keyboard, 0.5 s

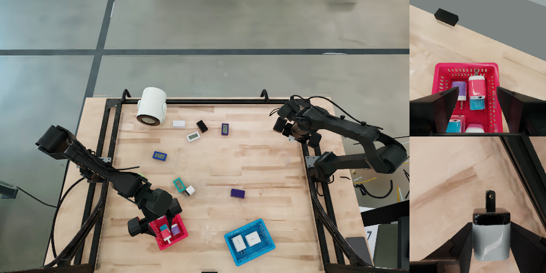R 389 972 455, 10 98 18, 88 0 -47, 28. L -149 938 67, 28 78 -56, -89 0 -45, 53. Camera 1027, 0 91 43, 100 0 0

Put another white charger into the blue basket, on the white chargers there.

R> a93 r18 s18 i1 q29 j1 x28
